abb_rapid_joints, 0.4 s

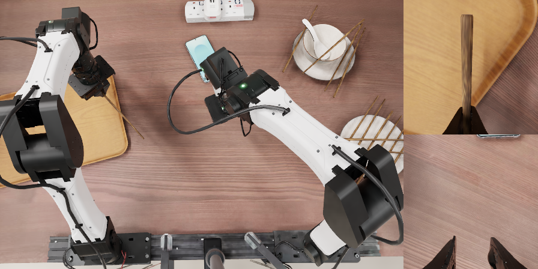R joints 35 101 77 -48 4 11, 329 -30 116, 30 12 -95, 38 -92 0, 23. L joints 4 121 98 -70 2 -36, 391 286 72, -6 -3 -100, 67 -74 -2, 5. Camera 16 18 889, 30 1 -95, -1 -100 -1
T_ROB_R: MoveAbsJ [35.3,100.5,76.9,-47.7,3.7,10.9], vmax, fine, tool0;
T_ROB_R: g_MoveTo 23.1;
T_ROB_L: MoveAbsJ [3.9,120.9,97.5,-70.2,1.6,-35.8], vmax, fine, tool0;
T_ROB_L: g_MoveTo 5.0;

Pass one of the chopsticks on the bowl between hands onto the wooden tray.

T_ROB_R: MoveAbsJ [28.1,99.4,76.2,-49.2,7.6,22.7], vmax, fine, tool0;
T_ROB_R: g_MoveTo 23.5;
T_ROB_L: MoveAbsJ [13.8,118.1,95.0,-68.1,0.5,-16.2], vmax, fine, tool0;
T_ROB_L: g_MoveTo 0.0;
